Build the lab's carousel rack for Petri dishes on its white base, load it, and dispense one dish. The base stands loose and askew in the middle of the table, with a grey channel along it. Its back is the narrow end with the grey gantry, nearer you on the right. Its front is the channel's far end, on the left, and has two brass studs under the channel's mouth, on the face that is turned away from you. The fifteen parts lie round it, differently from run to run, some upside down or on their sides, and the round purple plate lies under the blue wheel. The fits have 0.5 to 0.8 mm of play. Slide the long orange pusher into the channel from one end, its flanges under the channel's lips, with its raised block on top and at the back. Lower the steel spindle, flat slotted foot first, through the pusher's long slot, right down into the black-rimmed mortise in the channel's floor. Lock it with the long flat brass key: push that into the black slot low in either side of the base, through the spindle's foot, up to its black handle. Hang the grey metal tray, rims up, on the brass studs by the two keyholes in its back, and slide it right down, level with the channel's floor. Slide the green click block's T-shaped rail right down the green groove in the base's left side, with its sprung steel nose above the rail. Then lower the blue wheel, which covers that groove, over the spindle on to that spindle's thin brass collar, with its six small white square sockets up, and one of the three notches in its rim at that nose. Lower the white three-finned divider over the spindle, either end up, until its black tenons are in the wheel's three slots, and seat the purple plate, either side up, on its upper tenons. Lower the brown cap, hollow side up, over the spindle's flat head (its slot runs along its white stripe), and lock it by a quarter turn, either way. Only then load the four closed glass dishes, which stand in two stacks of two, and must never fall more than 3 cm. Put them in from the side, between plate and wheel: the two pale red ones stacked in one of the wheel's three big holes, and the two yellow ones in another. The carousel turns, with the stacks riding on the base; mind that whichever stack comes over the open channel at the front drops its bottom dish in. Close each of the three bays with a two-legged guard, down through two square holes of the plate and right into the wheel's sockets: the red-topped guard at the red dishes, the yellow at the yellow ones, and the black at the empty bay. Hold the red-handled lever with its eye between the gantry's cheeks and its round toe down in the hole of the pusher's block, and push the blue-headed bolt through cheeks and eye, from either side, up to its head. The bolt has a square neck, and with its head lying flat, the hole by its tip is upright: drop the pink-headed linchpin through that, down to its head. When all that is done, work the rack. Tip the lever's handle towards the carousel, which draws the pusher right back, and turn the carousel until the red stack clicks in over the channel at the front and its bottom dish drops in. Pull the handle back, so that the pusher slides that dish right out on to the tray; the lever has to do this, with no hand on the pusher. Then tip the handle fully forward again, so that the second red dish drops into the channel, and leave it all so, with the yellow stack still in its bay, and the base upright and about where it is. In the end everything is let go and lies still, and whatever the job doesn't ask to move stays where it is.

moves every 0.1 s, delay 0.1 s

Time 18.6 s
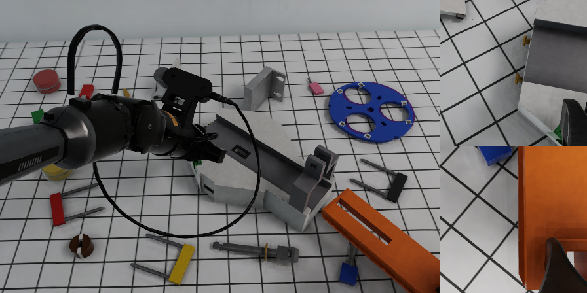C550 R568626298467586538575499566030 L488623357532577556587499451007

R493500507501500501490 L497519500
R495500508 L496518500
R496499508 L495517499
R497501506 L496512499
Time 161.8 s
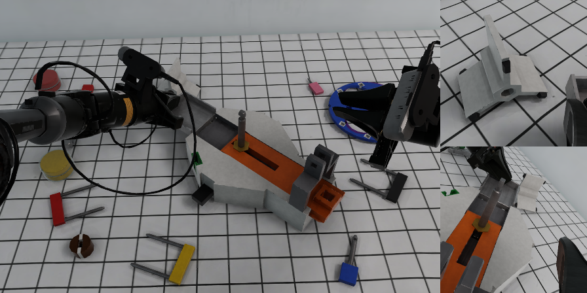C550 R537597352420528553541460582015 L474627386550551570581501441003

L499504497502500498498
L500504496503501498498
L501505498501502498498
L501506499500503499498
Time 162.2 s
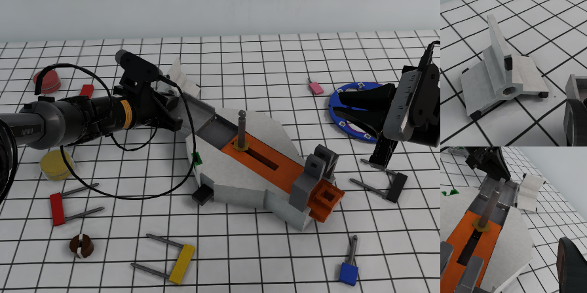C550 R537597352420528553541460582015 L474627386551548571581502441003

L501507500499504499498
L501508501498505500498
L501509502498505500498
L501510502498504501498
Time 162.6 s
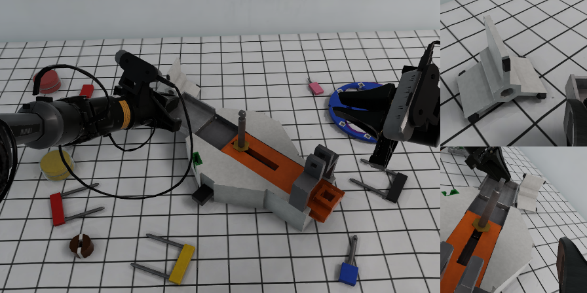C550 R537597352420528553541460582015 L474627386553548570579501439003

L500509502498503501498
L500509501
L498507501
L498505501
